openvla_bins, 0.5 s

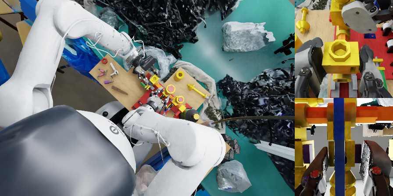R 89 -23 802, 56 -53 64, -71 -70 5, 43. L 38 -91 805, 69 70 20, -70 71 -6, 46. Camera 985, 0 -8 -100

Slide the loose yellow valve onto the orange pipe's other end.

128 128 128 128 128 128 0 135 133 128 127 127 128 2
